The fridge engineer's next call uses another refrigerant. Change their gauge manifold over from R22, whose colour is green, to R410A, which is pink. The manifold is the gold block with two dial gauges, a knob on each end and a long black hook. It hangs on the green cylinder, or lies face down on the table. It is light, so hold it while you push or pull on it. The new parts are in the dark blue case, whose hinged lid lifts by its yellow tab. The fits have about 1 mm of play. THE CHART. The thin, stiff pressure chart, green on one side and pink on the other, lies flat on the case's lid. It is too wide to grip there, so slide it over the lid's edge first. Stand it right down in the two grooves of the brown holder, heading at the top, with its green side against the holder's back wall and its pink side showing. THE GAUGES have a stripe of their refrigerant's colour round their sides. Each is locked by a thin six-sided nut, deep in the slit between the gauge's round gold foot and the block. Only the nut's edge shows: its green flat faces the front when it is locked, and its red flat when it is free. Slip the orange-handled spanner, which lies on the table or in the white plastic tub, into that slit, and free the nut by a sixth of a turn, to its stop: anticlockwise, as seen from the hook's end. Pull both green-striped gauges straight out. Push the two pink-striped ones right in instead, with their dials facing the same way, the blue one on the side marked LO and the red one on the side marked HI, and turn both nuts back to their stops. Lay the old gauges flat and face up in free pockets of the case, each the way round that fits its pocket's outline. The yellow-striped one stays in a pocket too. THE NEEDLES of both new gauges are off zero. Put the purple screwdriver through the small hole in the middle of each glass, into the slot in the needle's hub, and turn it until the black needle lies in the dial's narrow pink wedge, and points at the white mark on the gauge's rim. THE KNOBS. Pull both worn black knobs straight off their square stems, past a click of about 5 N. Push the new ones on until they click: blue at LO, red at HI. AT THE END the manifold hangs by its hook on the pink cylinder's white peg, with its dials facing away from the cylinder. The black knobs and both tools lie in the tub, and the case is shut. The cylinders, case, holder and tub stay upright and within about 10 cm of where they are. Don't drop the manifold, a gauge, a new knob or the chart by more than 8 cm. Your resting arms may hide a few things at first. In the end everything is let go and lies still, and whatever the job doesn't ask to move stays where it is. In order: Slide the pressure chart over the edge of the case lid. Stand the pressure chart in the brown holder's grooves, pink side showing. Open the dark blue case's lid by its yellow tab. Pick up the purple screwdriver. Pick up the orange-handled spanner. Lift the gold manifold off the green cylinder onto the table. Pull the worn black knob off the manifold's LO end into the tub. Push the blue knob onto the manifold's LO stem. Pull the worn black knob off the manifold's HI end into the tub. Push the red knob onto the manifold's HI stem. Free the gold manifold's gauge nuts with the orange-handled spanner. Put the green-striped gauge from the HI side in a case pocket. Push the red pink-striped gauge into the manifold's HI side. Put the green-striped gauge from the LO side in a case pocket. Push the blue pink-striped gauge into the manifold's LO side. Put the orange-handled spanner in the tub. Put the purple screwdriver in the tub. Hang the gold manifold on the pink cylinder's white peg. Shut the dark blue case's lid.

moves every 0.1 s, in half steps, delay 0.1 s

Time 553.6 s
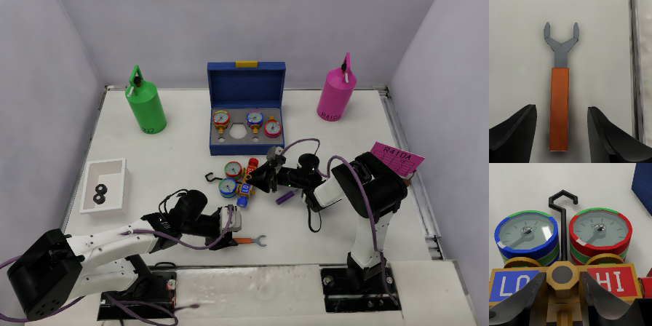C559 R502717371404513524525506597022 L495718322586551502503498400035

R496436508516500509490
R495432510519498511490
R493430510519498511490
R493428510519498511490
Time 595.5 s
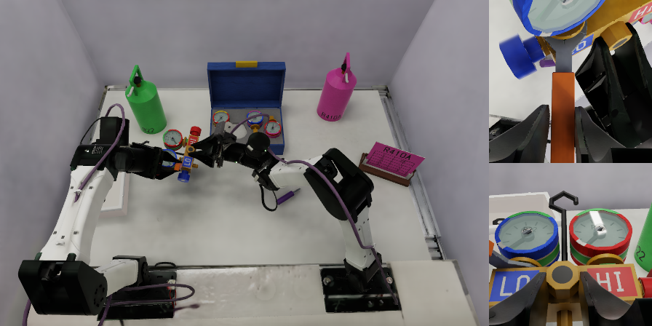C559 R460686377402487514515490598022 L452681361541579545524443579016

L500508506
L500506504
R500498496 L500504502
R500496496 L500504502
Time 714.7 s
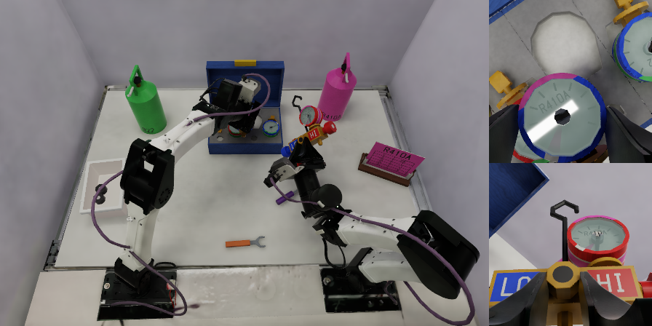C559 R537672376475478594563423499022 L501702419543564564583500444058

L466434458514478493490
L465434452512476493490
L463428452517474491490
L466432458514476493490
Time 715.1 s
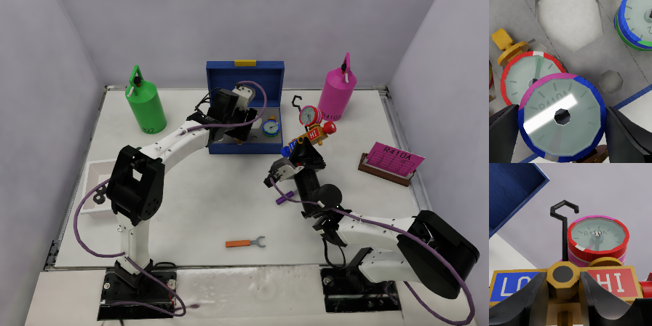C559 R537672376475478594563423499022 L496702410537564568587501451058

L463432452514476493490
L461432452517474491490
L464442458512476493490
L463448452514474493490
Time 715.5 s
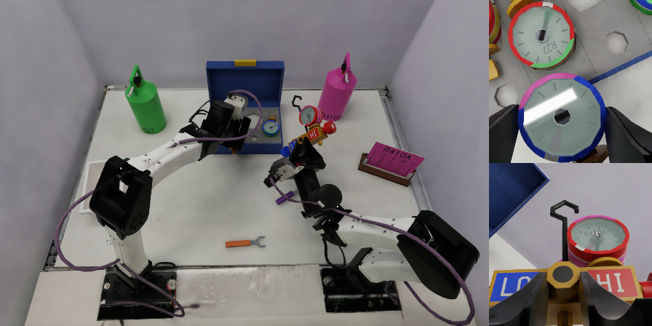C559 R537672376475478594563423499022 L490702401531563571591502458058

L462450454517474491490
L455478440515472491490
L457490442515472491490
L468502460517474489490
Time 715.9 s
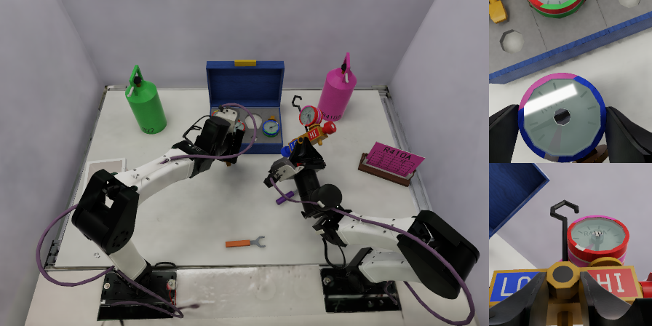C559 R537672376475478594563423499022 L485704391525563574594503466058

L475516473519478489490
L484504491517482489490
L488506497517484489490
L496498506517486489490
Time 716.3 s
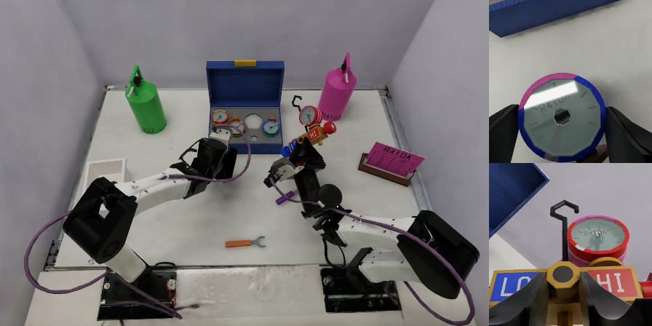C559 R537672376475478594563423499022 L480715383520563575596503472058

L498498506517488491490
L498504506512490493490
L501506510510492495490
L501510512508492496490
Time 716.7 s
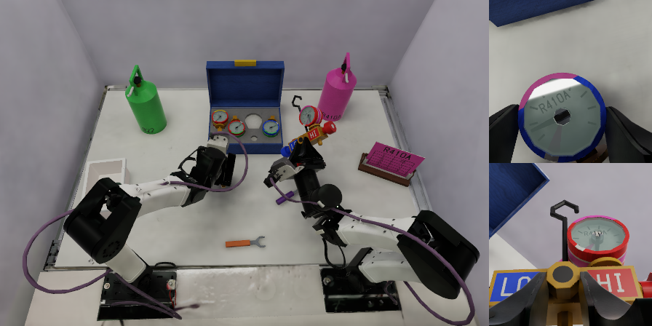C559 R537672376474478594563423499022 L479719381520560578597501474058

L499502512508492496490
L499496510508492496490
L499492510508494496490
L499494510506494498490
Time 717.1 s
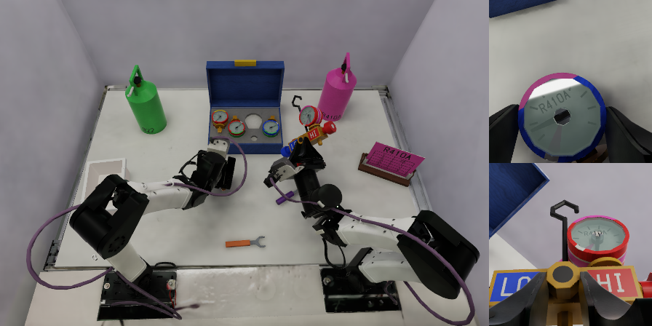C559 R537672376474478594563423499022 L479723381520559578597501475058

L500498508504494498490
L498500508504494500490
L498496508504494500490
L496496506502494500490
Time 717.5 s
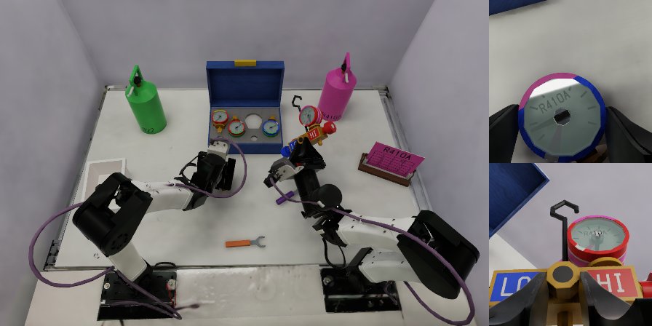C559 R537672376474478594563423499022 L479725381520559578597501475058

L494498502500494502490
L492498500500494502490
L492498500500494502490
L492498500500494502490
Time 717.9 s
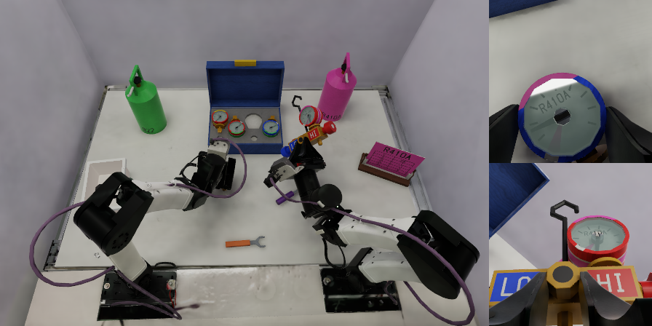C559 R537672376474478594563423499022 L479725382520558579597501475058

L492498500500494504490
L492498500500494504490
L492498500500494504490
L494498500
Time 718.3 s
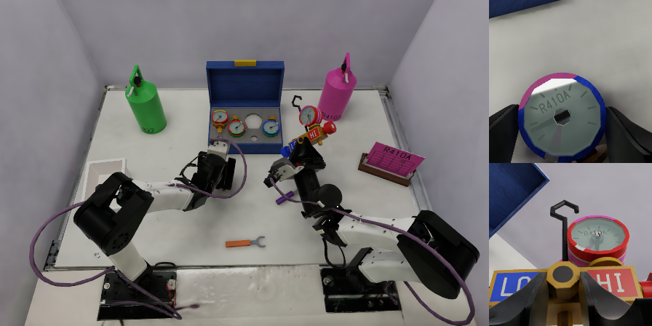C559 R537672376474478594563423499022 L479725382519558579597501476058

L494498500
L496498500
L496498500
L496498500
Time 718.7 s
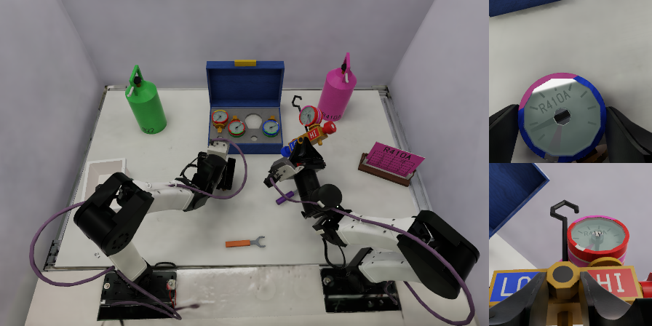C559 R537672376474478594563423499022 L479725382518558580597501477058

hold
hold
hold
L498498500500500500514
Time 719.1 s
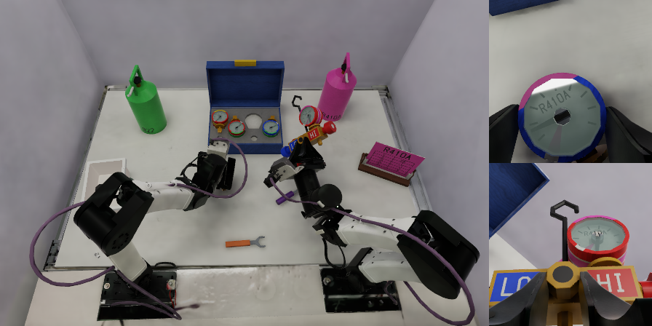C559 R537672376474478594563423499022 L479725382517558579597502478058

L498498500500500500514
L498498500500500500514
L504494504
L508490506504502496500
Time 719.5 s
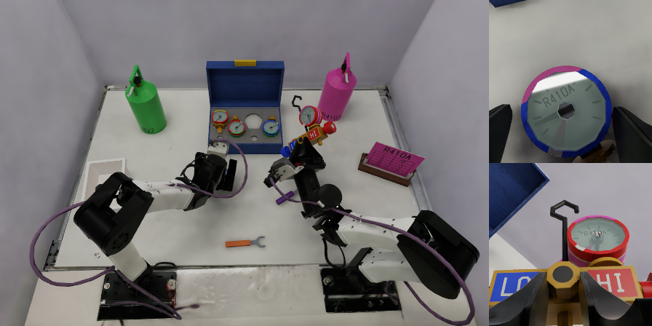C559 R537672376474478594563423499022 L478726381515560578598503478071

L508490506504502494500
L510490507504502494500
L506494502502502496500
L506496500500502498500
L500482494496502500500
L497466490492500500500
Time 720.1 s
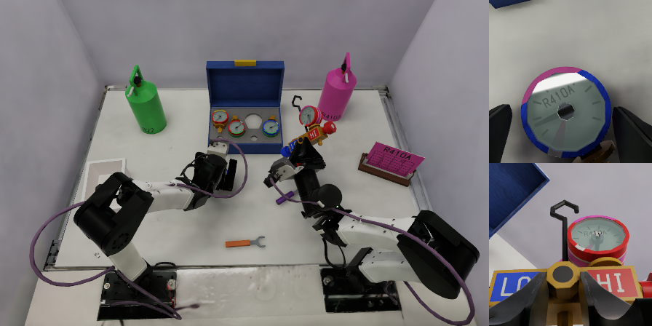C559 R537672376474478594563423499022 L478726381515560578598503478071

L499456488482486493500
L501456490473474485500
L499478488463458480500
L489506477453450481500
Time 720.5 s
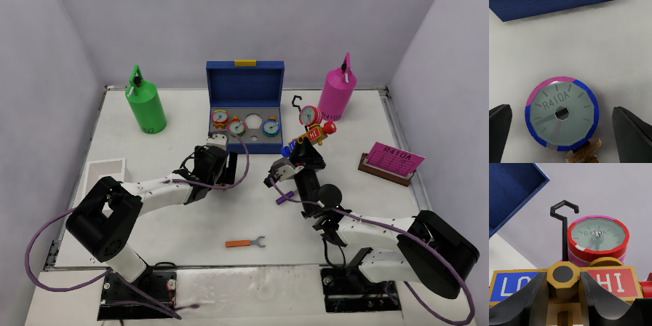C559 R537672376474478594563423499022 L479717382515562577599498483071

L482522471449442485500
L476534471447438489500
L472540468446434491500
L468536468448430493500
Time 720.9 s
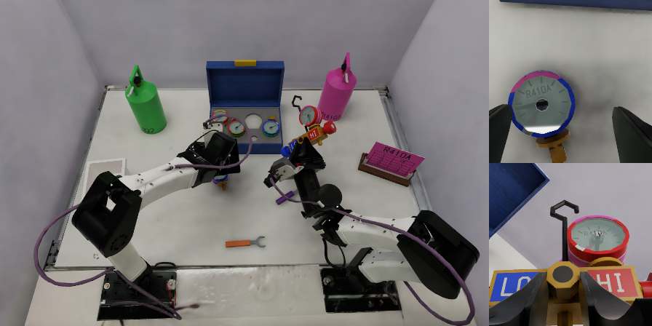C559 R537672376474478594563423499022 L481714382506574567599485507071

L468532468452428497500
L468528470454426500500
L466526468458424504500
L464524466460424508500
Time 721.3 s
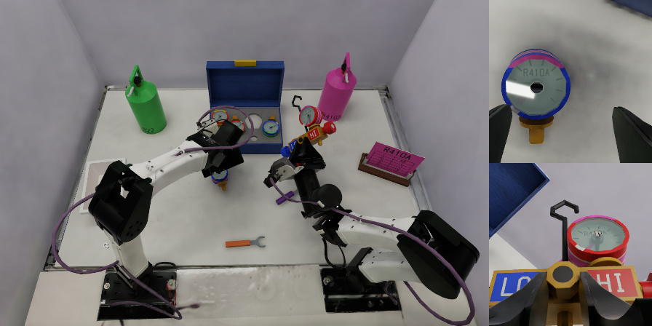C559 R537672376474478594563423499022 L482714382494585553591483538071

L462522466463422512500
L462520466465422516500
L467520474469426518500
L473520481475432519500
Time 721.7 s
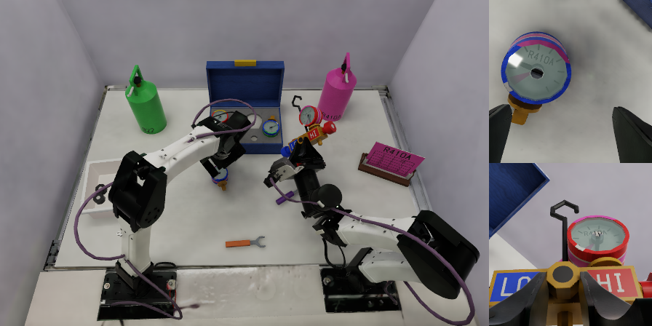C559 R537672376474478594563423499022 L482714382480591537573488567071

L471520478479450519500
L465518472483466517500
L462516466485480517500
L467514472487488515500
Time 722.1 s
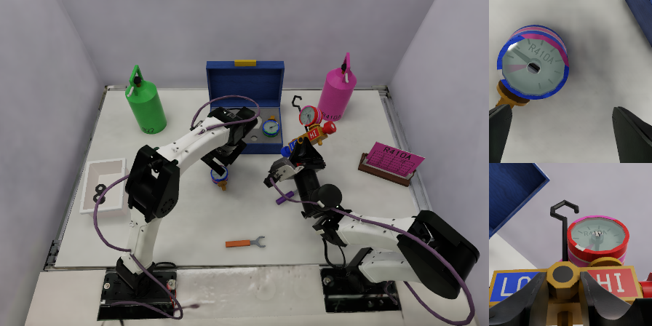C559 R537672376474478594563423499022 L482715382472592527557493582071

L471512478489492513500
L473512481491494514500
L477512485491496512500
L483512489493496510500
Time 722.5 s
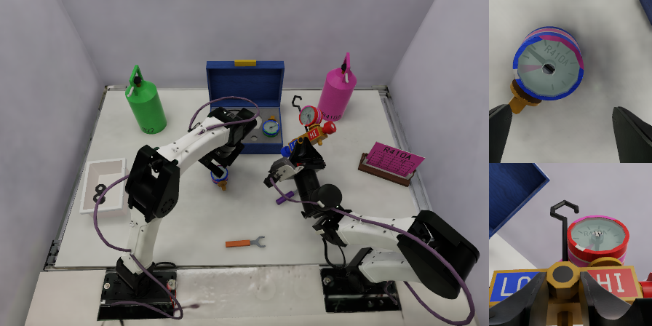C559 R537672376474478594563423499022 L481715381469592524555496584071

L488510491494498508500
L494506496
hold
L502494502
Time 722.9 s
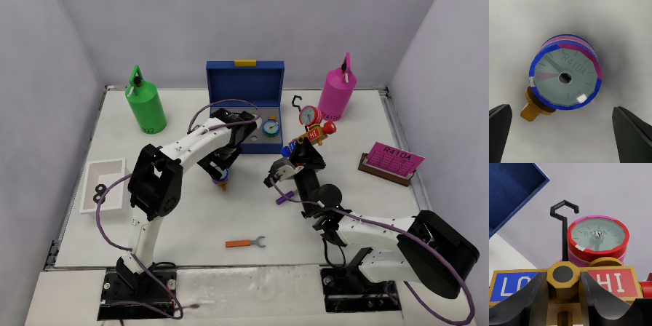C559 R537672376474478594563423499022 L478717379464591521553502584071

L502496504
L502496502
hold
hold
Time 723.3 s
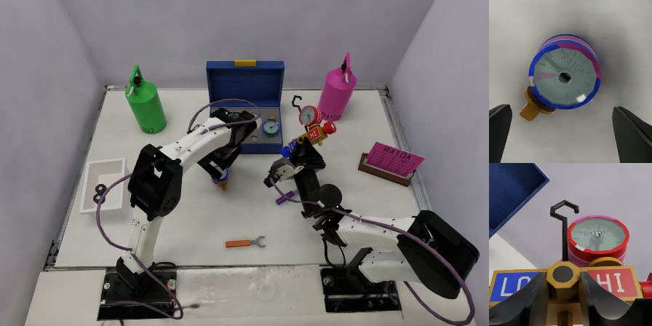C559 R537672376474478594563423499022 L479716379464591521553502584071

L502498502
L502498502502502498500
L502496502
hold
L502498502
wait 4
L498496500
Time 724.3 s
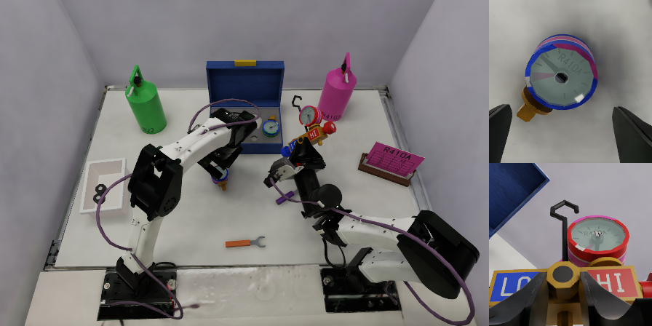C559 R537672376474478594563423499022 L479717379465591521553501584071

L498494500
L500494500
L500494500
hold
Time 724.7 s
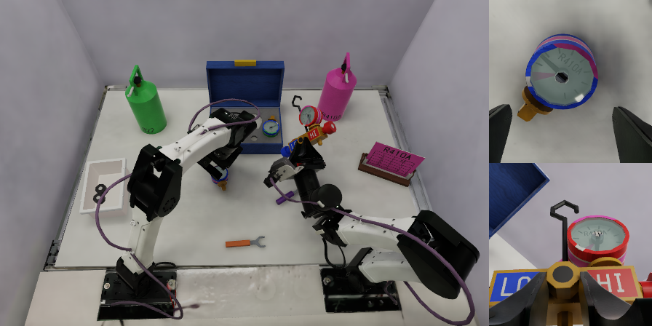C559 R537672376474478594563423499022 L479716379465591522554500584071

hold
hold
L496518508502498498500
L491532516
L491540518504496496500
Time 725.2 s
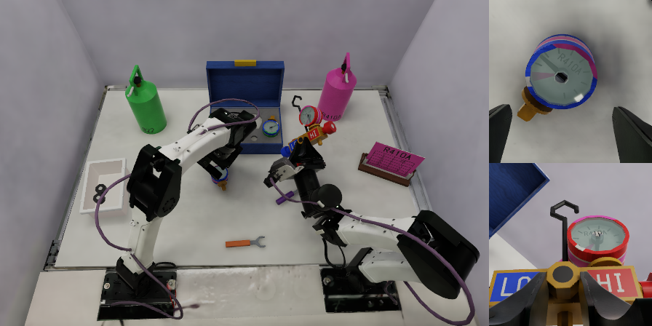C559 R537672376474478594563423499022 L478717380465591522554500584071

L495538518
L499536514
L502530508502500498500
L504522508
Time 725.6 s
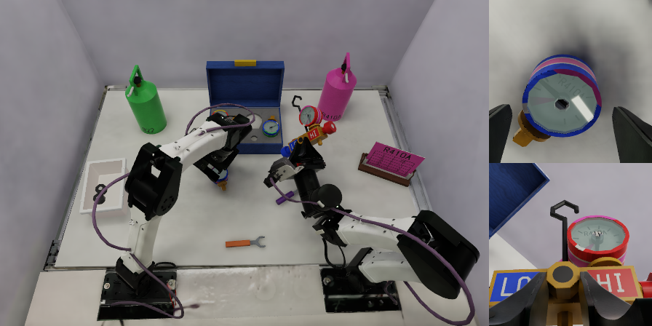C559 R537672376474478594563423499022 L476722381465591522552499585071

L502520506
L502524502
L498530498496500502500
L500528498
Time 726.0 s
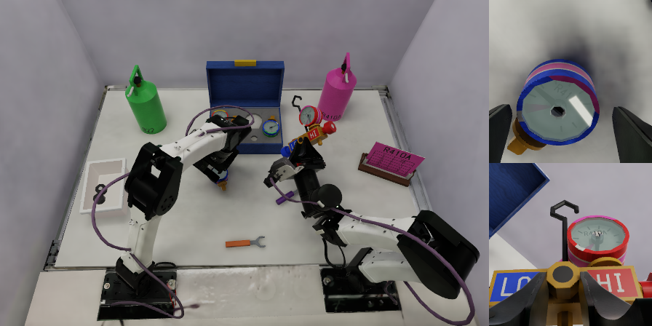C559 R537672376474478594563423499022 L476724381466591523552498585071

L500524498
L498524496
L498522494
L498520496
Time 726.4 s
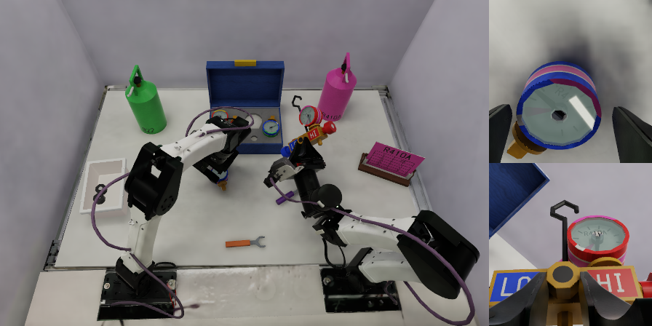C559 R537672376474478594563423499022 L476725381466591523552498585071

L500516498
L500516498
L500516498
L500516498
L500516498496500502460
L500514498496500502460
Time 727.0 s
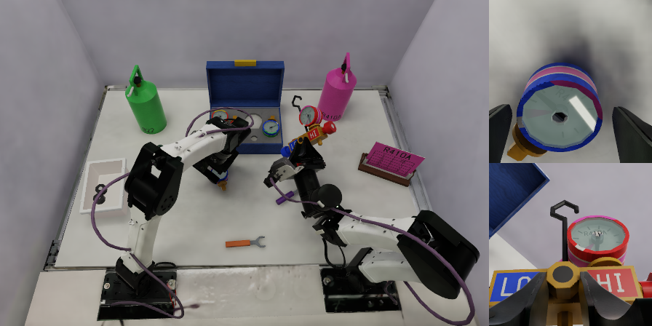C559 R537672376474478594563423499022 L476725381466591523552498585065

L500514498496500502460
L500514498496498502460
L500512498496498502460
L500512498496498502460
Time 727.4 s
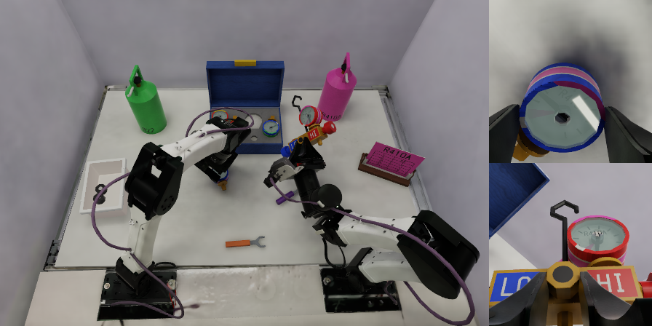C559 R537672376474478594563423499022 L476725381466591522553499585058

L500512498
L500512498
L500512498
L500512498
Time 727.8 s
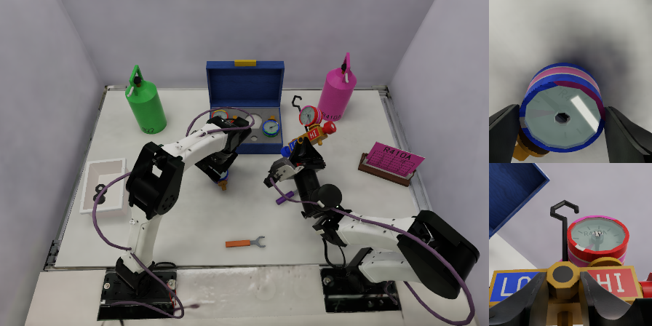C559 R537672376474478594563423499022 L476725381465591522553499585058

L500512498
L500512498
L500512498
L500512498
L500512498
L500512498
L500512498
L500512498
L500512498
L493474486494498504490
L485436475488498507490
L485400475490498505490
L487368477492498504490
L503356488500498494490
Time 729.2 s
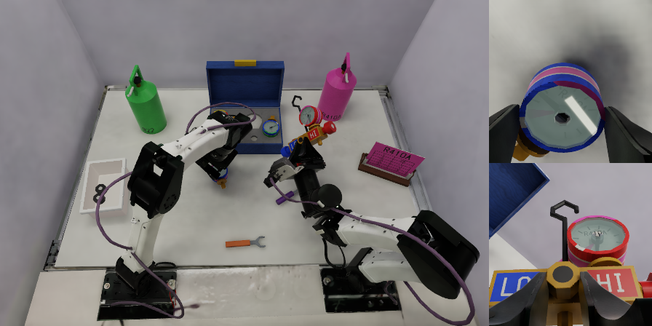C559 R537672376474478594563423499022 L476720381463591519553503585058

L514354493505498488490
L548366511516500469490
L577380526524502455490
L602398535529504441490
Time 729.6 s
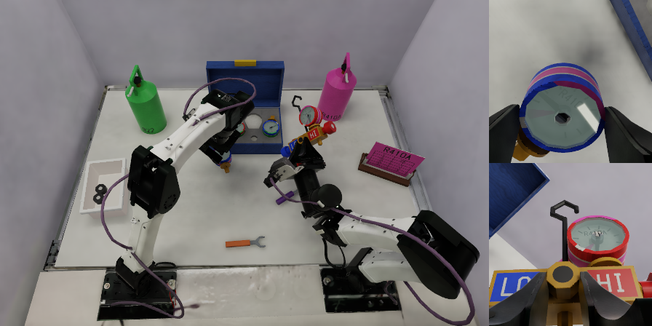C559 R537672376474478594563423499022 L480701385471592526552493585058

L622400545536506432490
L633398551540510426490
L641382554546510420490
L645368552550514419490
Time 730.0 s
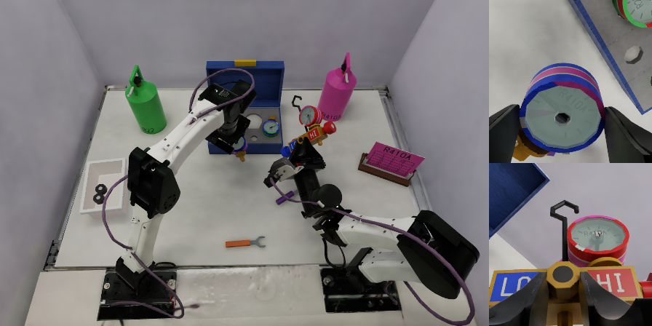C559 R537672376474478594563423499022 L493696392493593535550473582058

L646356550553516417490
L644352550552516419490
L642352550552518421490
L615380530541512438490
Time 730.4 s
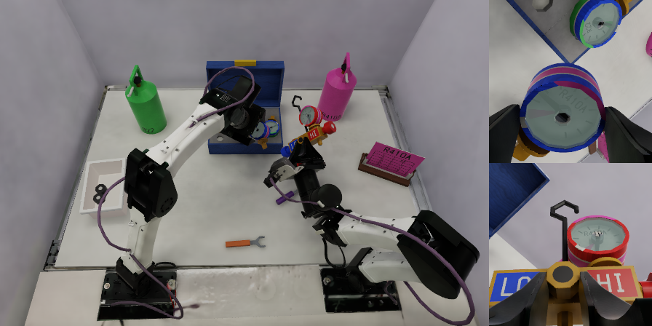C559 R537672376474478594563423499022 L509690399521584550543447573058

L590404509530508456490
L573424492522506469490
L565434485515506477490
L551438489513504479490
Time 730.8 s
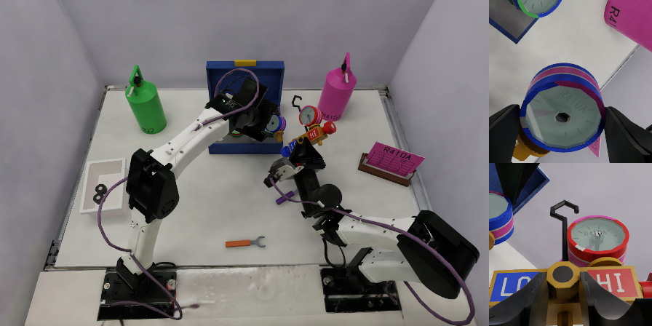C559 R537672376474478594563423499022 L520686402534576556537435566058

L538442494511502481490
L528442501511500481490
L526442503513500483490
L526442503513500483490
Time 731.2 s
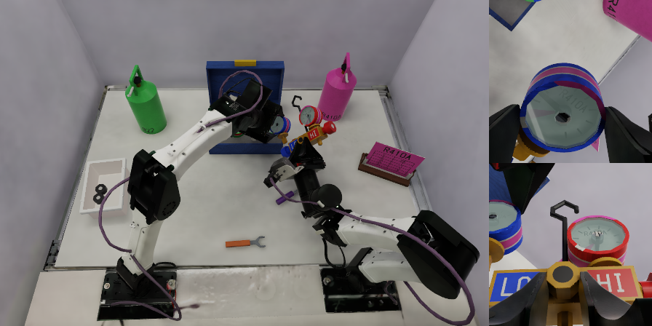C559 R537672376474478594563423499022 L522686400535575556537434566058

L526444503513500483490
L522446501511502485490
L516452501509502488490
L508460498507502490490
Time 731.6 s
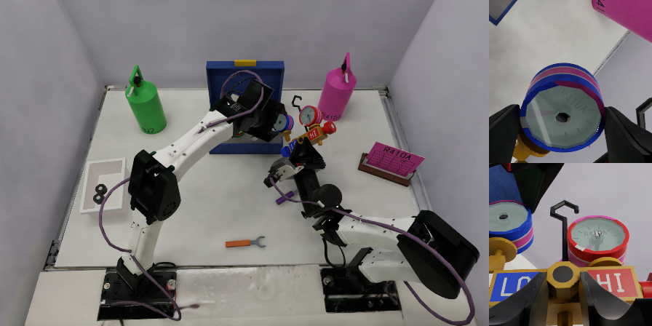C559 R537672376474478594563423499022 L524684401538573558534431564058

L504466498504502492490
L500478496
L498482494
L496484496
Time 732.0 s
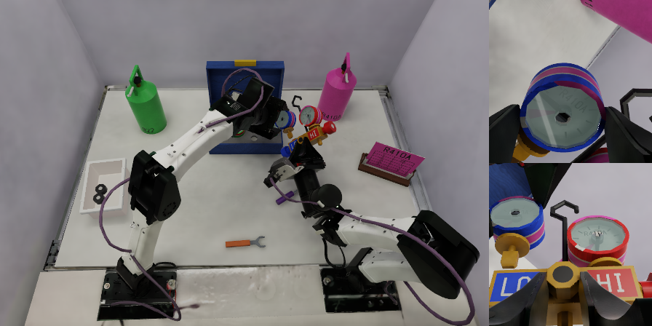C559 R537672376474478594563423499022 L526681402540570559532429563058

L496486496
L496492498
hold
L498506500
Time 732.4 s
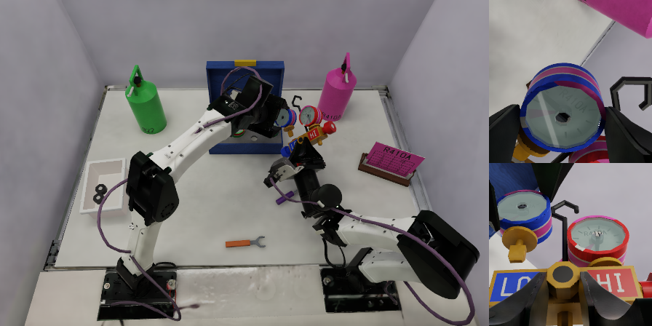C559 R537672376474478594563423499022 L526679401541569560532428562058

L498508500
L498508500
L498506500
L498506500
L498508500
L498508500
L498508500
L500508500
L500506500
L500506500
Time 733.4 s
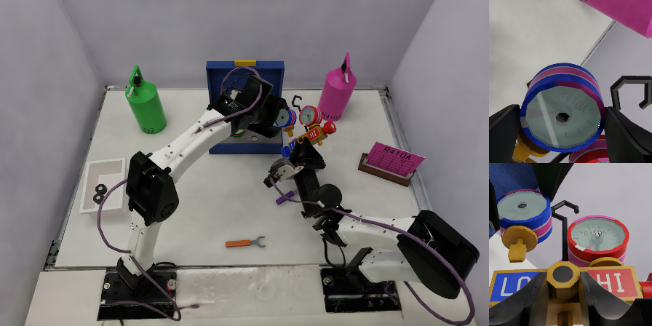C559 R537672376474478594563423499022 L525678401541569559532428562058

L500506500
L506504498
L510504497502498500490
L514504495
L519504491
L516506493
L510506499
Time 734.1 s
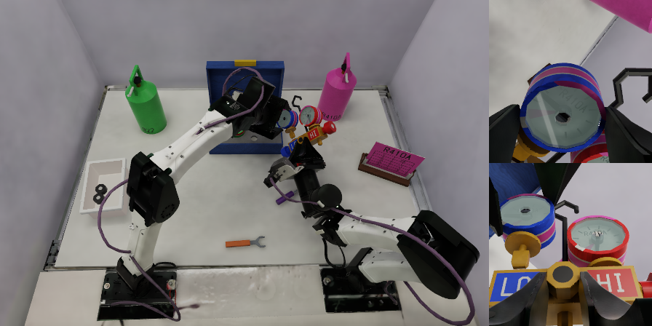C559 R537672376474478594563423499022 L527678399542569559532428562058

L504506504
L500506508
L500506508
L502506506
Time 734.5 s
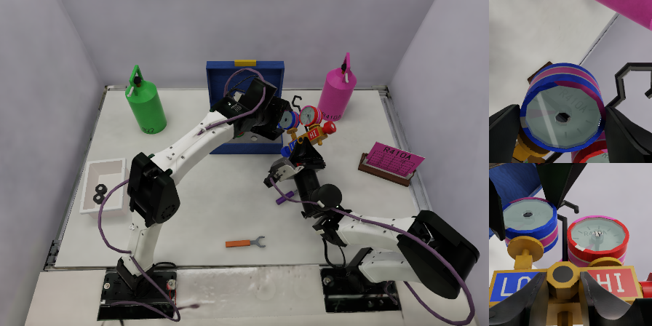C559 R537672376474478594563423499022 L528678399542569559532428562058

L502506504
L504506502
L504506502
L502508500
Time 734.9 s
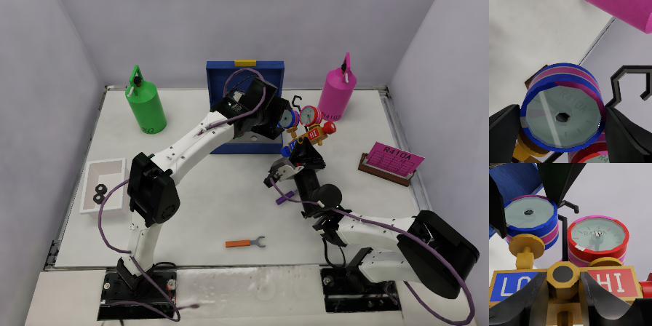C559 R537672376474478594563422499022 L528678399541568560531427561058

L500510500
L500510500
L500508500
L500504500
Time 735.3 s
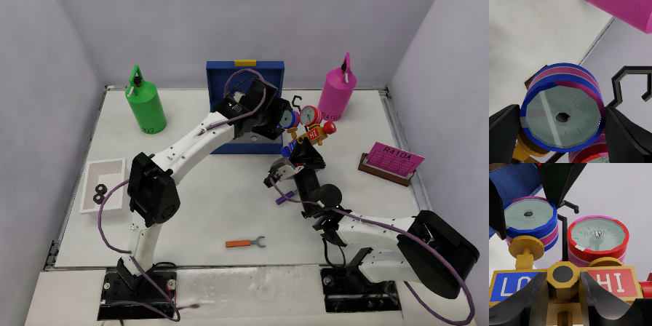C559 R537672376474478594563422499022 L528678399541568560531427561058

L500504500
L500504500
L500504500
L500504500
L500504500
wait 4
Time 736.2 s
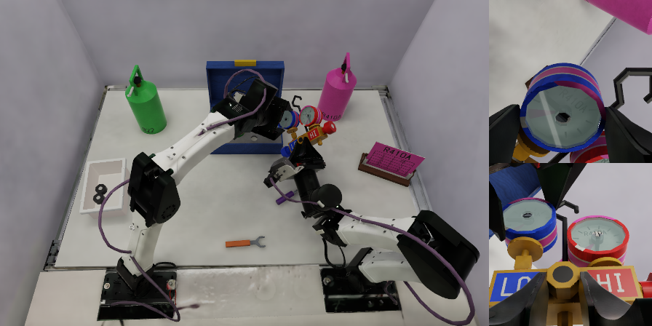C559 R537672376474478594563422499022 L528679400541569560531428561058

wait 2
L502500496
L502498494
L505500490
L505500488
L505502484
L503502484
L501496488
